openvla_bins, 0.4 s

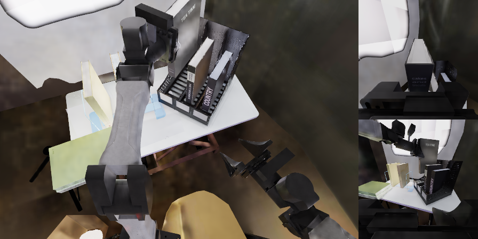R 165 92 600, -57 -70 43, 82 -52 25, 74. L -19 -238 616, 51 -66 55, 86 46 -23, 29. Camera 744, 0 -44 -90

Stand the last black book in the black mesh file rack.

128 128 128 128 128 128 255 129 156 191 130 129 128 0
